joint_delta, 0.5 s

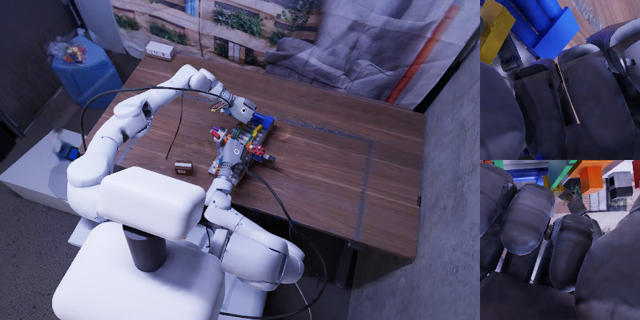R joints -40 -24 -71 -114 -17 -60 -47, 516 67 133, 65 43 -63, -74 56 -37, 64, tips -58 -127 242, -54 -203 242, -19 -136 143, 4 -133 146, 21 -137 140. L joints -15 22 71 -51 108 -51 40, 654 39 104, 63 4 -78, 5 -100 -1, 10, tips -76 156 213, -76 175 214, -35 142 113, -14 142 110, 7 145 107. Camera -170 -242 1221, 48 18 -86, 34 -94 0

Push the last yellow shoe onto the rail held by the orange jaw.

R500500500500500500500502t500500500i500500500m500500500 L505512499464503501473490t500500500i500500500m500500500
